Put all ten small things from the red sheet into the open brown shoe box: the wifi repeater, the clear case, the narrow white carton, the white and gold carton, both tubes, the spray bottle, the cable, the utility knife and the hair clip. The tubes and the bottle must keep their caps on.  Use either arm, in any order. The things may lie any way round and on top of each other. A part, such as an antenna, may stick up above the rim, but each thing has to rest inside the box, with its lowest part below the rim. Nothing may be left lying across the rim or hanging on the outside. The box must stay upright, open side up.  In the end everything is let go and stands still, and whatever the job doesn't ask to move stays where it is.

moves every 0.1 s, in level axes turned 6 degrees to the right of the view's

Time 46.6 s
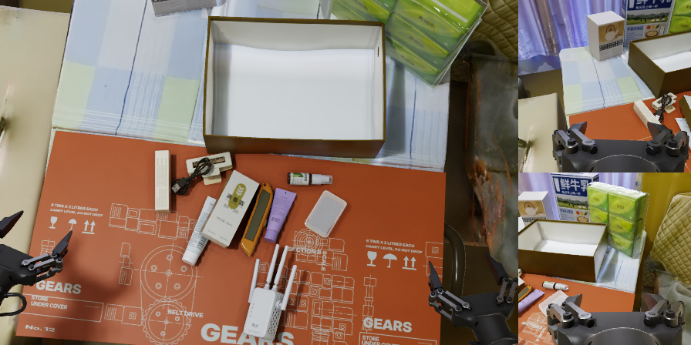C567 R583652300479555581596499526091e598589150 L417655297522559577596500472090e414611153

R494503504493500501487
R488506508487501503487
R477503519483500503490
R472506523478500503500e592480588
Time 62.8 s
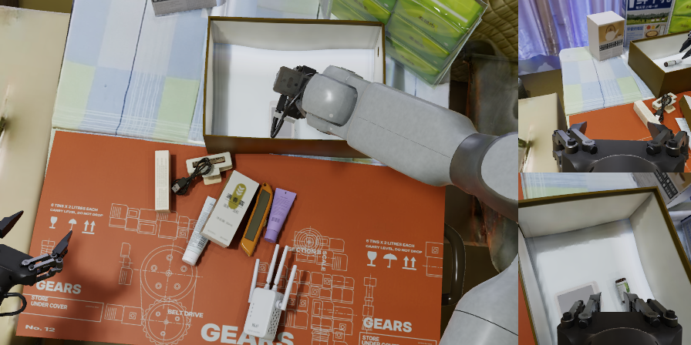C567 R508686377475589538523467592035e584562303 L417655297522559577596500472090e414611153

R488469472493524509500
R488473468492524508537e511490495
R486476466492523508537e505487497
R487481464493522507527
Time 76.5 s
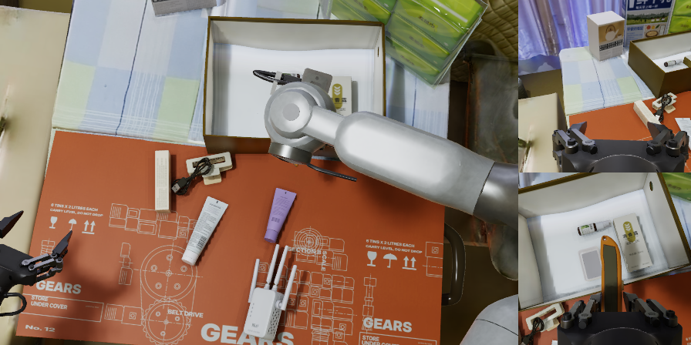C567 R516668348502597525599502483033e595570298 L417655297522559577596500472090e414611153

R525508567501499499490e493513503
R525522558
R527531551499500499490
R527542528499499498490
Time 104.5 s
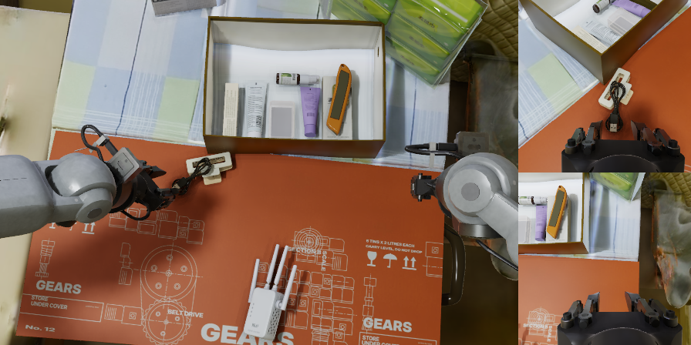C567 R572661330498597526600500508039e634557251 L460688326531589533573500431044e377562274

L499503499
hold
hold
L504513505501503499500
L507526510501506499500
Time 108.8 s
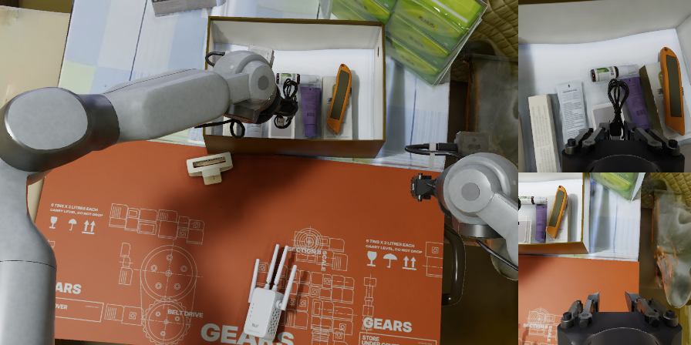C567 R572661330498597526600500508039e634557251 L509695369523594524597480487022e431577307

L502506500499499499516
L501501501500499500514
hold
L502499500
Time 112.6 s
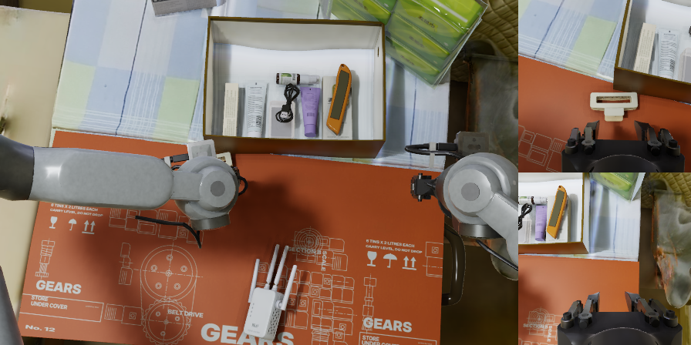C567 R572661330498597526600500508039e634557251 L478693332491594533596499528054e405579298

L495539510
L495540512e516512506
L495531510e516506507
L495521508
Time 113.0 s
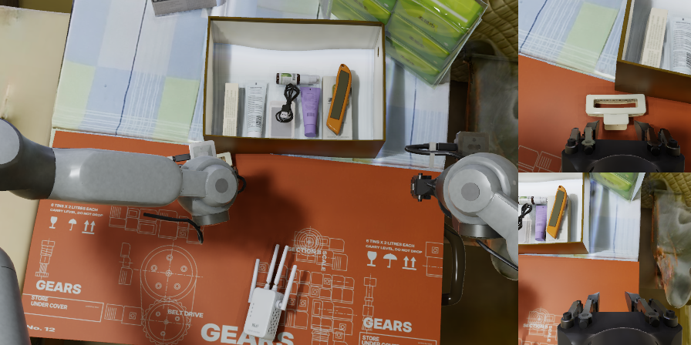C567 R572661330498597526600500508039e634557251 L476706336491594533596499528054e409583299

L497510504500499501460
L499504500500500501460
L501501500500500500460
L501501500500500500466
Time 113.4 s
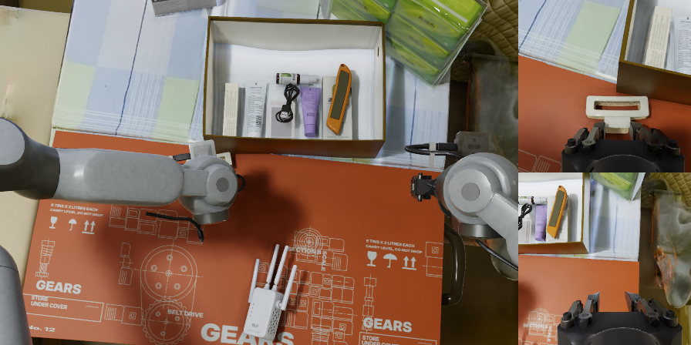C567 R572661330498597526600500508039e634557251 L476708337490594533596500529035e410584299

L501500500500500500466
L501500500500500500466
L502489495
L503477491
L505474491
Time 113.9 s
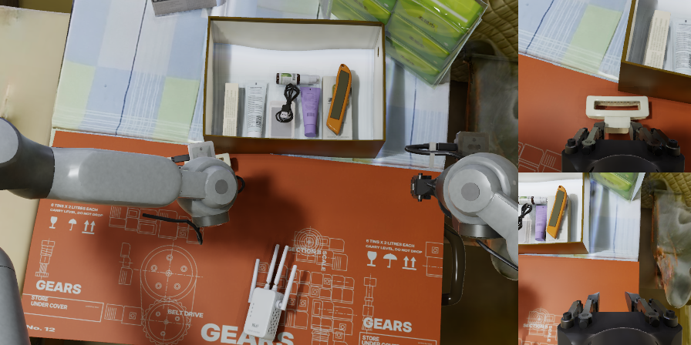C567 R572661330498597526600500508039e634557251 L475703335489594533596501529035e409582299

L506478493
L504488495
L503495498
hold
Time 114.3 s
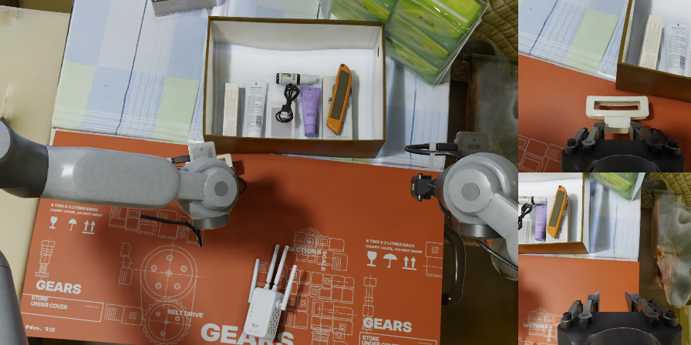C567 R572661330498597526600500508039e634557251 L476699333490594533596500529035e408579299

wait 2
L503485498
L504471496500502500490
L511452496502504499490
L514442492502504500490
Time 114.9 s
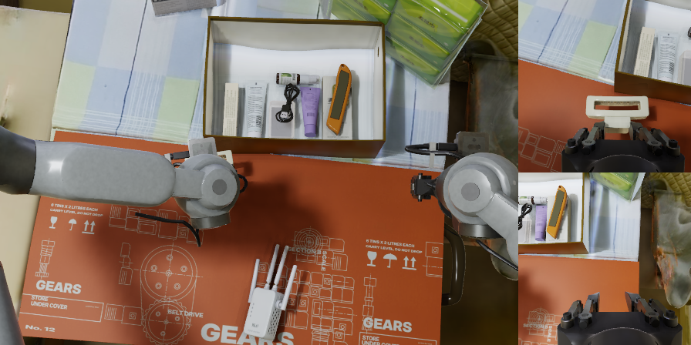C567 R572661330498597526600500508039e634557251 L478685332490594534596501527035e406573299

L520443510502505500490
L523450528502505499490e504485502
L520470551503504499490e510500505
L518489562502503500490
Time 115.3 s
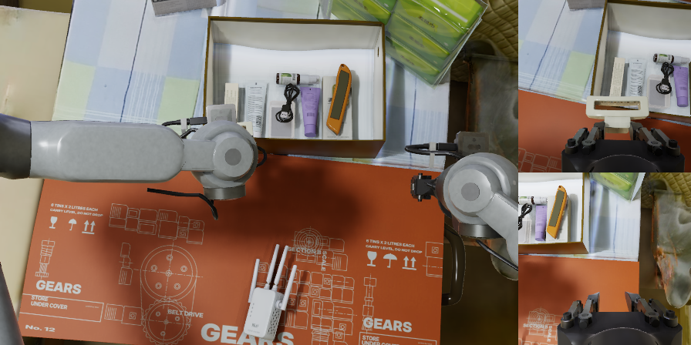C567 R572661330498597526600500508039e634557251 L485669341493593537598499520035e407566300

L512507566502502501490
L511514566502502500490
L503522564502503500490e523523508
L497526564502503501490e524526506
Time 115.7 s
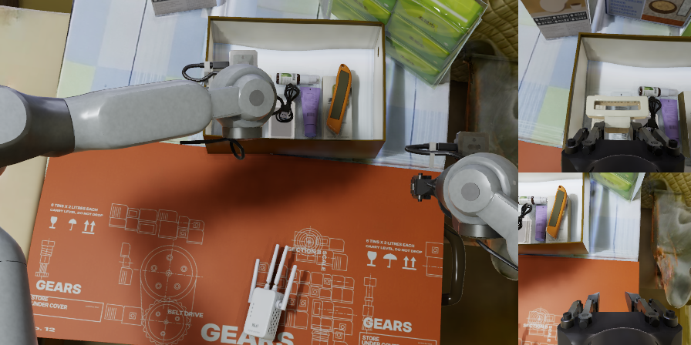C567 R572661330498597526600500508039e634557251 L491675369495592540599499513035e419572304

L491533558501502501490
L490536554502502501490
L484541541502501501490
L482544528501501501490
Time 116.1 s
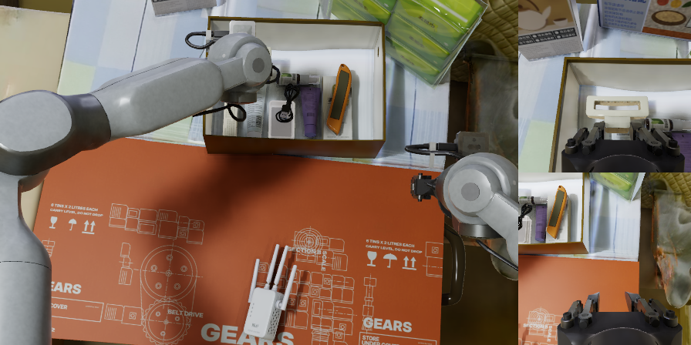C567 R572661330498597526600500508039e634557251 L488690388497591542600499509035e428581306

L485540517
L489535511
L494526506e516508501
L496520504e515504501
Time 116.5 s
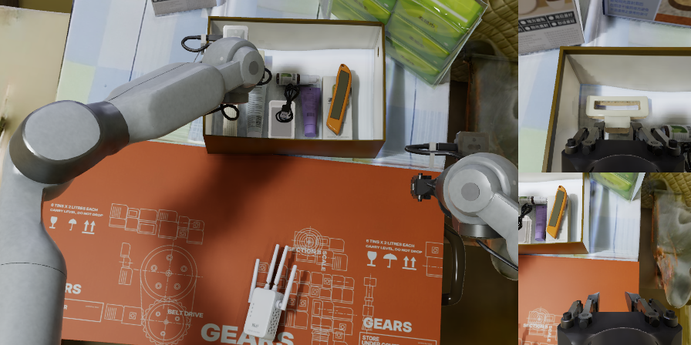C567 R572661330498597526600500508039e634557251 L485702392497591542600499509035e434588306

L497510504501501501514
L498505502500500501514
L498503500500500501513
L500502499
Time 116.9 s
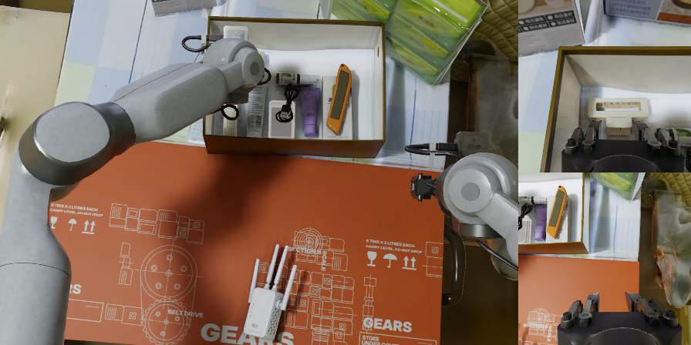C567 R572661330498597526600500508039e634557251 L484704393496591542600500509047e436588306

L500502499
L500502499
L500502499
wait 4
L502486493
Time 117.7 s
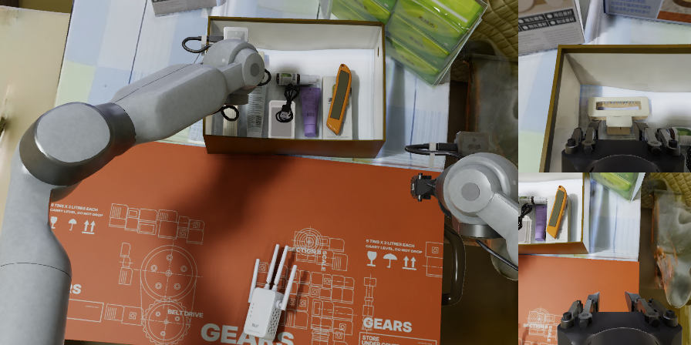C567 R572661330498597526600500508039e634557251 L484704393496591542600500508048e436589306

L504473487
L511456477498502498500
L517448468497503498500
L518449457496504498500
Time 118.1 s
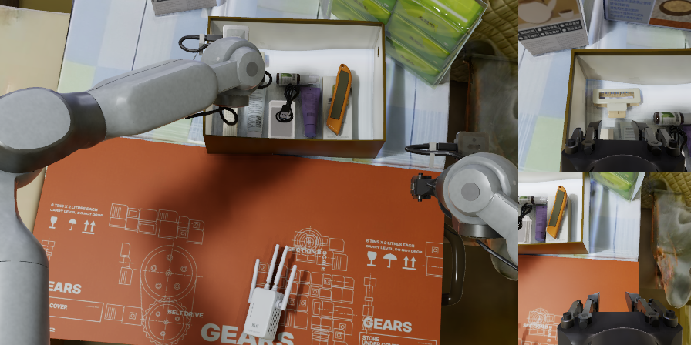C567 R572661330498597526600500508039e634557251 L486687383497592540600501507048e425577306

L520456447495505497500
L516467439494505497500
L516472436495505498500
L515480433495505498537e475499490
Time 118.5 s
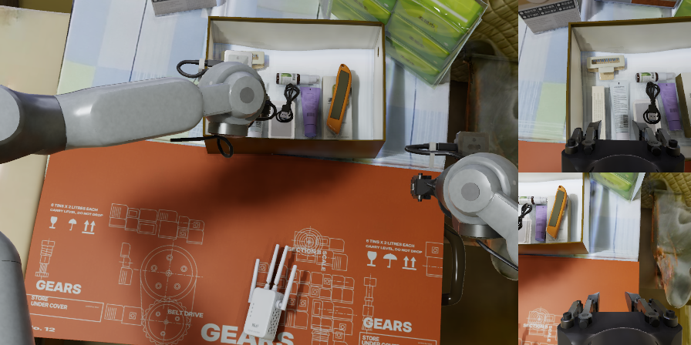C567 R572661330498597526600500508039e634557251 L491675360501594533600499502053e415568303

L516485431495505498537e477506490
L515494430494504497527
L516498428494505497508
L512502429494505498500
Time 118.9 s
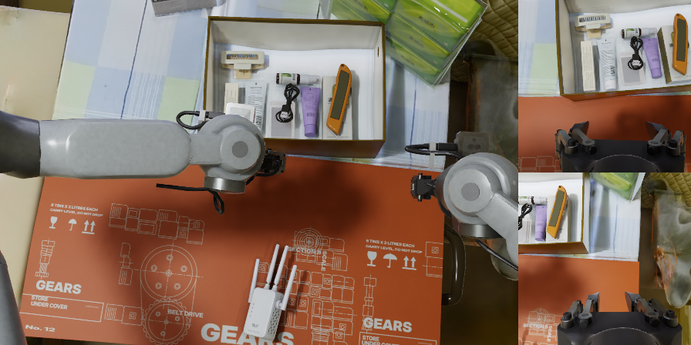C567 R572661330498597526600500508039e634557251 L496673333505596526600496497085e409570301

L512504429494505498500
L511508429494504499500
L511509429494504499500
L512510429494505499500
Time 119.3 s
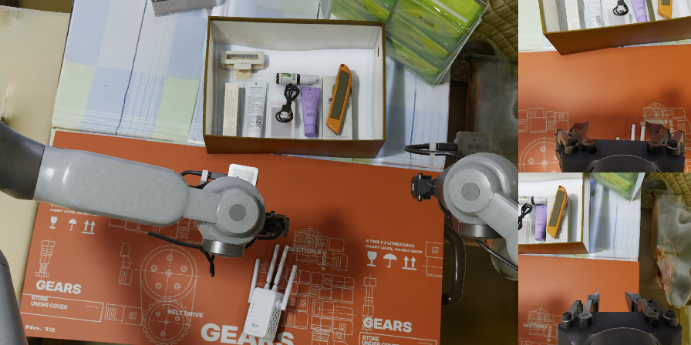C567 R572661330498597526600500508039e634557251 L501676306508598519600493493085e409574300

L511511429494505498500
L510512431494504498500
L509512433495504499500e521509508
L509513444496504499500e525505509
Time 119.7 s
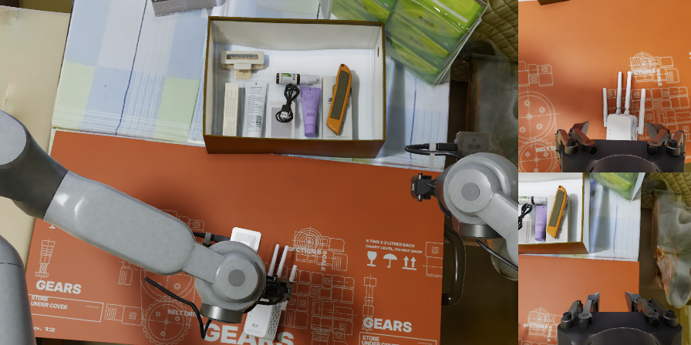C567 R572661330498597526600500508039e634557251 L505681280511599512599490489085e415580302

L507514454496504500500
L504514470497502500500
L504513479497502500500
L501508490
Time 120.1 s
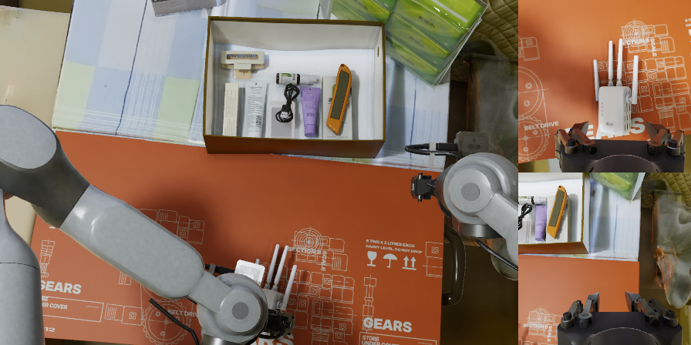C567 R572661330498597526600500508039e634557251 L507686269511599507598490486085e421584304

L500503497e504497502
Le502495502
hold
hold
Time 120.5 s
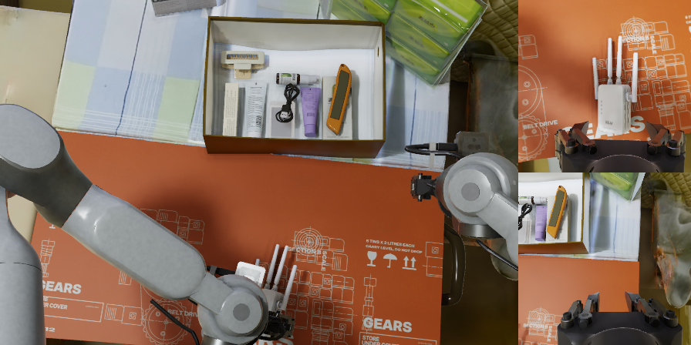C567 R572661330498597526600500508039e634557251 L507686269512599507598490485085e422584304

hold
L501514503
L502528505
L502538504500500500500
L502540503
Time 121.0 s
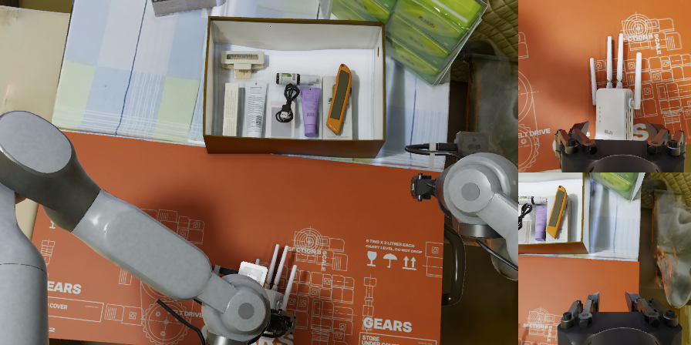C567 R572661330498597526600500508039e634557251 L509697270512599507598489485085e424588303

L501532502e515508502
L501523502e515501503
L500510503501501501460
L499504502501500501460
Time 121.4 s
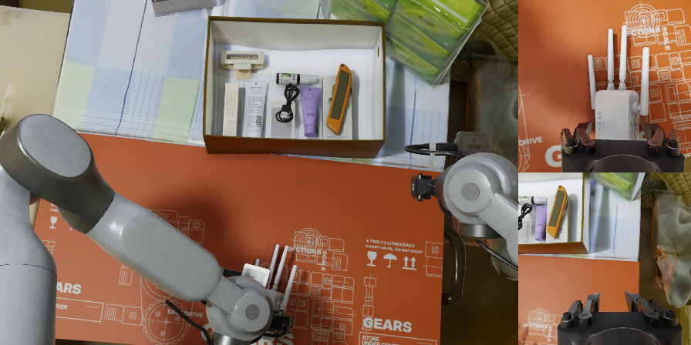C567 R572661330498597526600500508039e634557251 L509705271512599507598489485067e428590304

L500500500500500500460
L500500500500500500460
L500500500500500500460
L500500500500500500460
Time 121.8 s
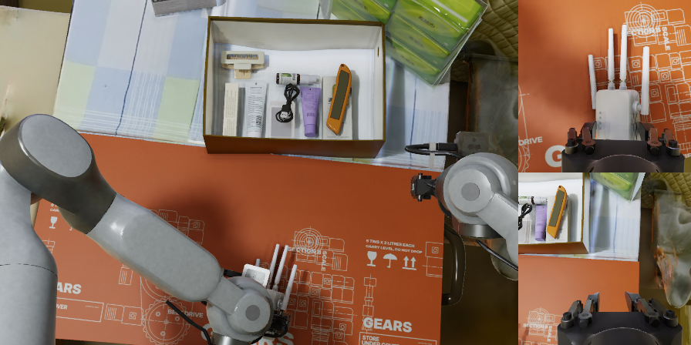C567 R572661330498597526600500508039e634557251 L509705271512599507598490485061e428589304

L499488499
L497475498
L499472498
L500477498
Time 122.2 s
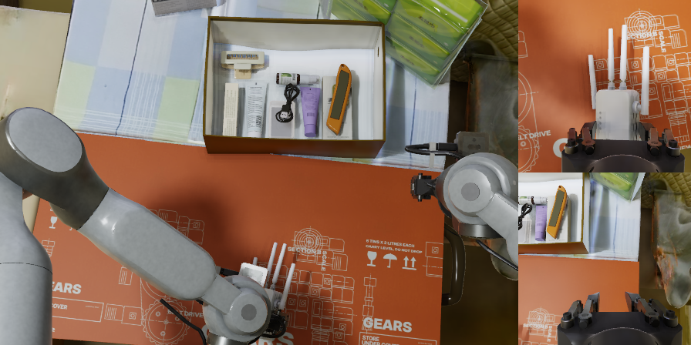C567 R572661330498597526600500508039e634557251 L508697270511599507598490485061e426586305

L500487499
L501494500
L501498500
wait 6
L499488507
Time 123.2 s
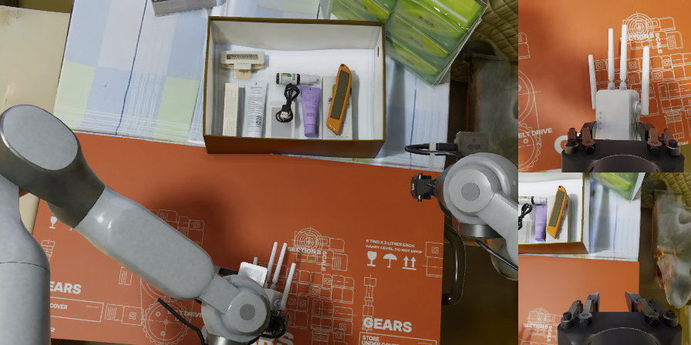C567 R572661330498597526600500508039e634557251 L508694270511599507598490485061e425583305

L498476513501498500490
L497467533502497500490
L495466546501497501490
L493467560502496501490e471483492
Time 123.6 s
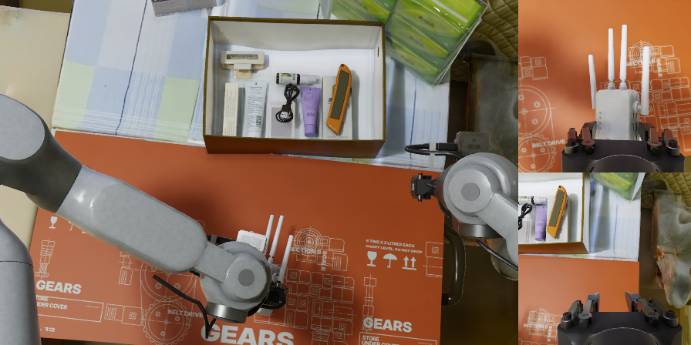C567 R572661330498597526600500508039e634557251 L505682283510599508599491488061e419574304

L493469563503496501490e473491491
L493473562502495501490
L493474563502496501490
L491477567503496501490
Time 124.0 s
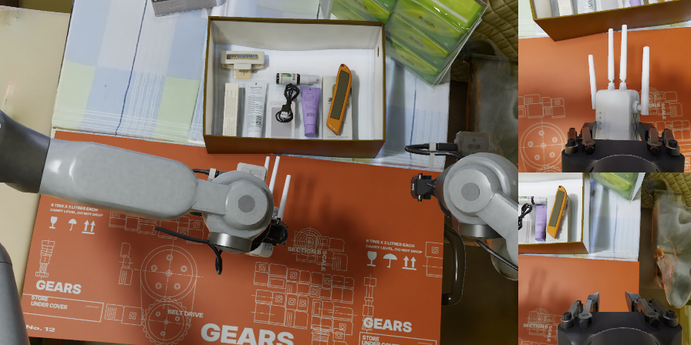C567 R572661330498597526600500508040e634557251 L502671307507599510599493492061e411569302

L491480568503495501490e493499497
L490485568502495502490e497506499
L491489568501495501490
L491492568502495501490
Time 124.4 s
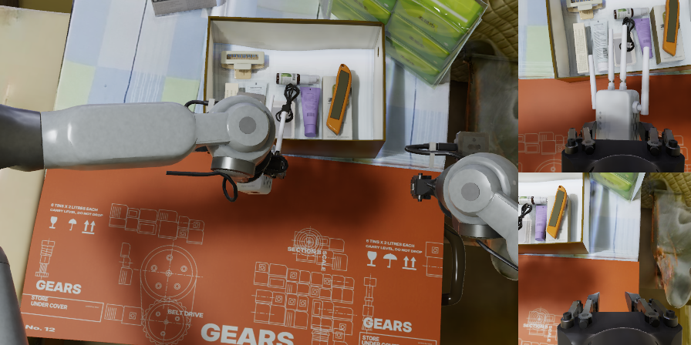C567 R572661330498597526600500508040e634557251 L498665333505599513600496497061e411569302

L490493569502495501490
L489497569502495502490
L488500570502495502490e520510507
L489519558502495502490e521522506
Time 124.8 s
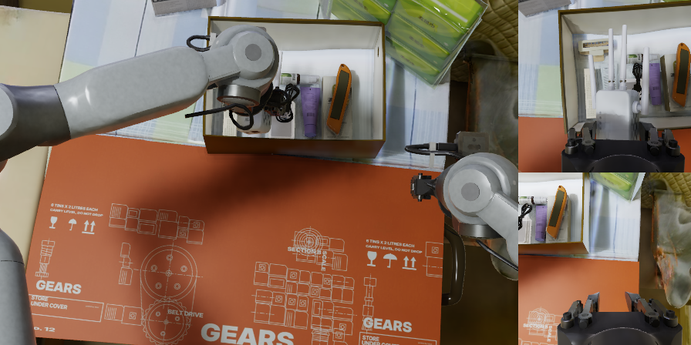C567 R572661330498597526600500508040e634557251 L495665359502599516600498502061e418570304

L489538545501494501490
L493550521500496501490
L493550507501496502490
L496544497
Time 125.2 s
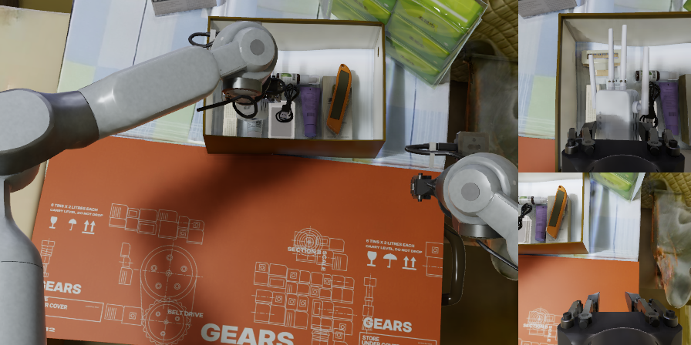C567 R572661330498597526600500508040e634557251 L493682367500598518600499508061e424580305

L498538496
L498527499
L498521499
L499512500500500501514
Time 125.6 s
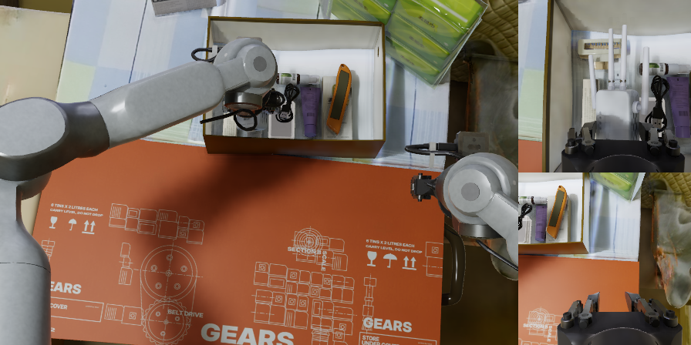C567 R572661330498597526600500508040e634557251 L493692366499598517600499508061e426585305

L498507500500500501512
L498503501500500500511
L498503501
L498503500e502496501
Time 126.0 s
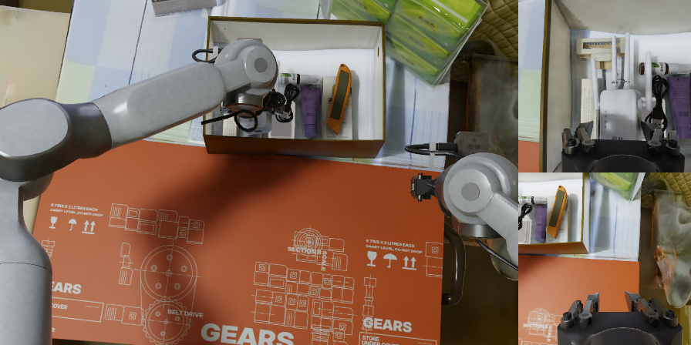C567 R572661330498597526600500508040e634557251 L493693366500598517600499508072e426586305

L497502500e502496501
L497501500
L498502500
L498502500
L498502500
L498502500
L498502500
L498501500
L498501500
L498501500
L498501500
L498501500
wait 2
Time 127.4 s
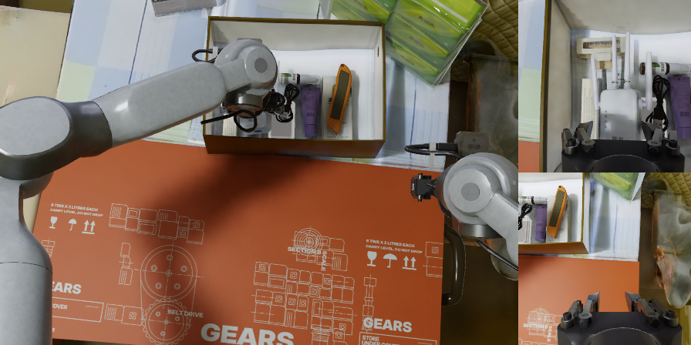C567 R572661330498597526600500508040e634557251 L493693366499598517600499508073e426584305

L498488496
L497475493
L494457484502501500500
L493447475503503499500
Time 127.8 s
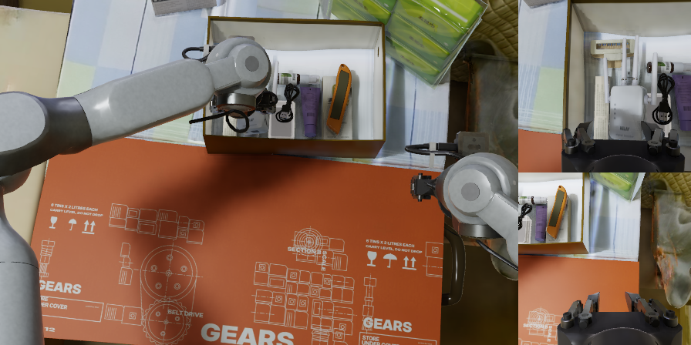C567 R572661330498597526600500508040e634557251 L488682362497598518600501508073e419578304

L491446467504505498500
L490450465504506498500
L491461466504506499500
L493469470504505499500
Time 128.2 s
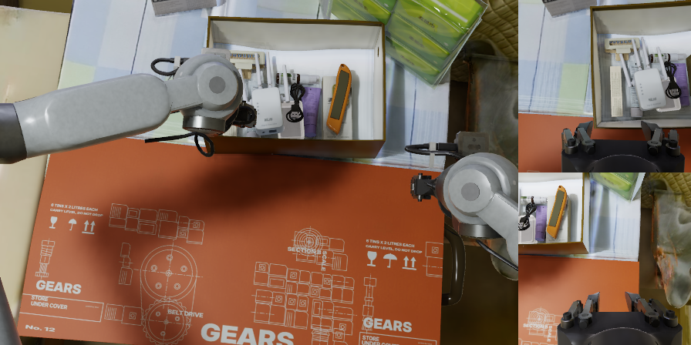C567 R572661330498597526600500508040e634557251 L482667352498597523600501504073e405569299

L496481475503504499500
L496487481502503499500
L500493489
L502496496
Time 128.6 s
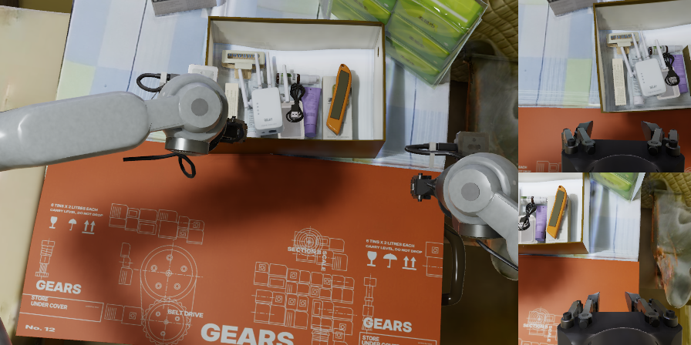C567 R572661330498597526600500508040e634557251 L479662344500597526600500500073e398566295

L503497499
L503498500
L502498500
L502498500
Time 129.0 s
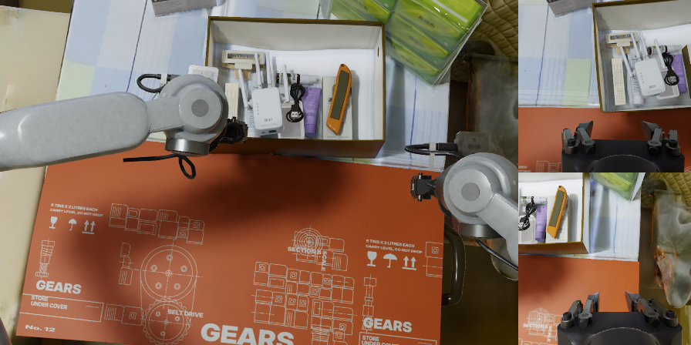C567 R572661330498597526600500508040e634557251 L479662344500597526600500500073e398566295

L502498500
L502498500
L502498500
L502499501
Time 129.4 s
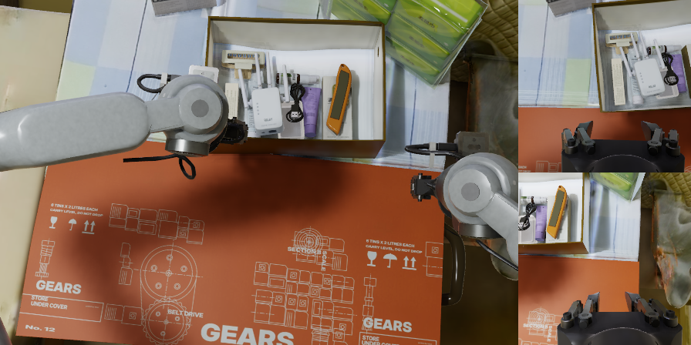C567 R572661330498597526600500508040e634557251 L479661344500597526600500500073e398566295

hold
hold
hold
hold
